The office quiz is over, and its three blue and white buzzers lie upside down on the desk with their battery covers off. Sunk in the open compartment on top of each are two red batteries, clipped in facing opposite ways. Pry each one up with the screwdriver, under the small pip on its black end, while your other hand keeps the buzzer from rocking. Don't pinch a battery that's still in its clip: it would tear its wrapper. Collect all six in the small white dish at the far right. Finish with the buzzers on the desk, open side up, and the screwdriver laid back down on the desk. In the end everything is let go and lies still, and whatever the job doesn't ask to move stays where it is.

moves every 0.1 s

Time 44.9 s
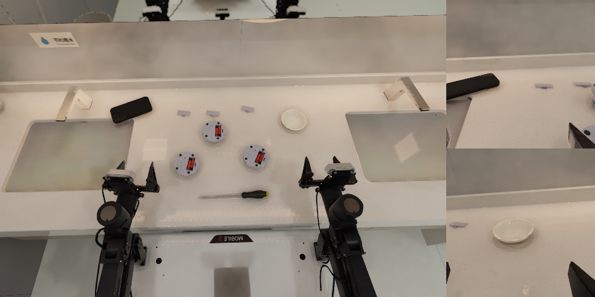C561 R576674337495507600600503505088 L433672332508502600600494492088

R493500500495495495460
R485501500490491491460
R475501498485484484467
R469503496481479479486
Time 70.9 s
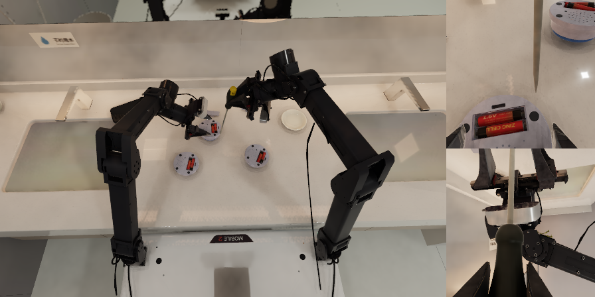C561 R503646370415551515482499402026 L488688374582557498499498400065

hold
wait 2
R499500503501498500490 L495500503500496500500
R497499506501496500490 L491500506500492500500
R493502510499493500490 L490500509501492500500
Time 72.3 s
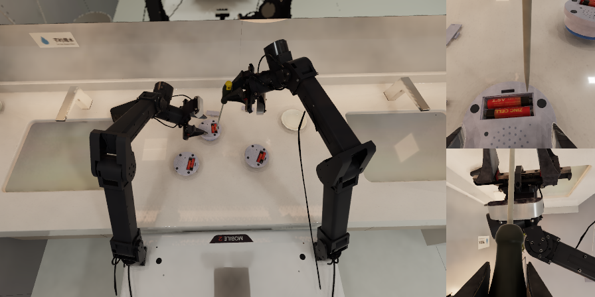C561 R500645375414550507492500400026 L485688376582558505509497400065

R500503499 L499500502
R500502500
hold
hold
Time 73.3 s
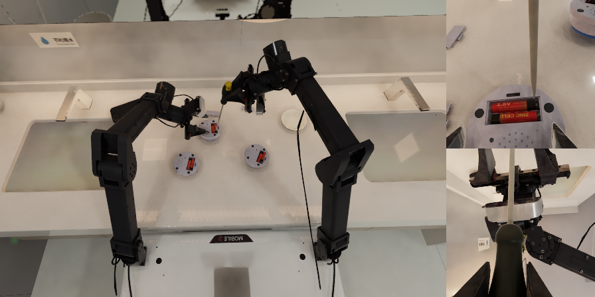C561 R500646375414550506492499400026 L486690377581558507509499400065

R499503501 L503515499
R499504501 L501513499
R500502501 L500511499
R500501501 L500511499
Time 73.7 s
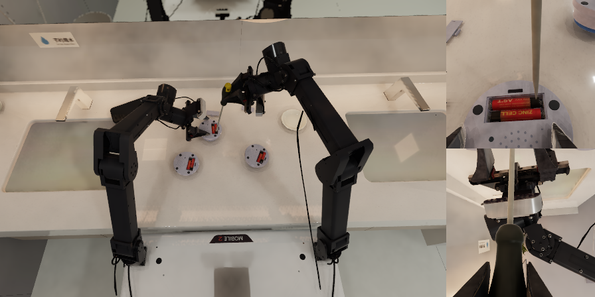C561 R500648375414550506492499400026 L487692377581558507509499400065

L500509499
L500507499
R500498500 L500507498
R500498500 L500507498
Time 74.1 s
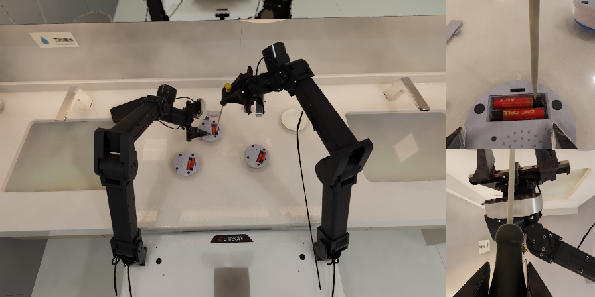C561 R500648376414550506492499400026 L487693377582557507509499400065

R500498499 L500507498
R500498499 L500507498
R500498500 L500506498
L499504498
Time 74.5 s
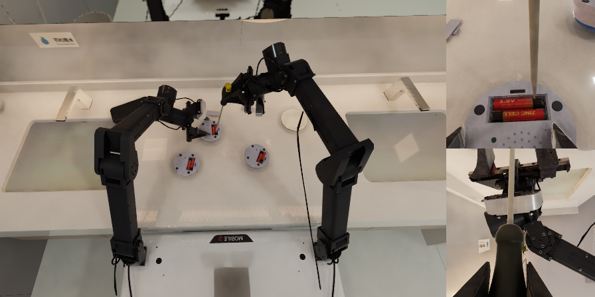C561 R500648376414550506492499400026 L487693377582557507509499400065

L499503499
L499503499
L499503499
L499503499
L499503499
L499503499
L499503499
L499502499
L499502499
L500502499
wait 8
R501504496
R501508492
R501506493
R499502497
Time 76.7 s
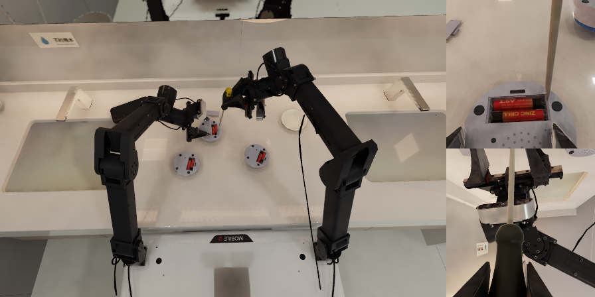C561 R500651373414550506493498400026 L487693377582557507509499400065

R499501498
R499502497
R500500497
R500500497
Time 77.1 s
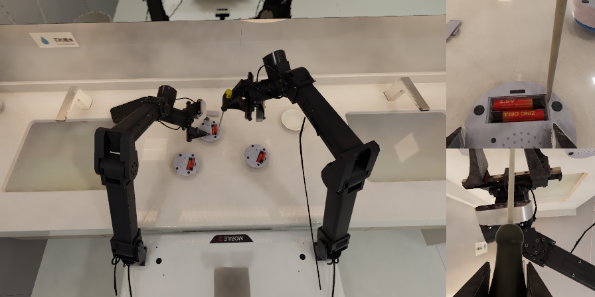C561 R500651372414550506493500400026 L487693377582557507509499400065

R499503496
R499506495501500500490
R499507495502500500490
R499506495502500499490
